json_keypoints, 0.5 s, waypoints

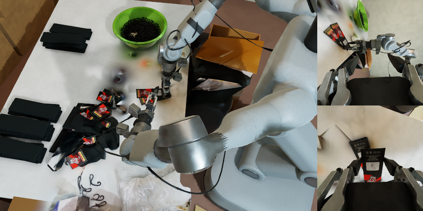R 484 28 79, 5 17 -98, -57 82 11, 63. L 433 191 308, 20 -95 -25, -1 -25 97, 82. Camera 151 695 1192, 24 -45 -86, -87 -49 1
{"right": {"points": [477.6, 7.2, 196.9, 507.5, -6.3, 74.2, 460.2, 61.6, 83.5]}, "left": {"points": [408.9, 304.9, 337.7, 432.4, 178.2, 357.6, 433.2, 204.0, 258.8]}}

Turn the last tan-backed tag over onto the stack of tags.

{"right": {"points": [477.4, 20.1, 192.0, 514.4, 0.7, 72.7, 455.6, 53.8, 72.1]}, "left": {"points": [408.9, 305.1, 337.6, 432.2, 178.3, 357.4, 433.1, 204.2, 258.5]}}
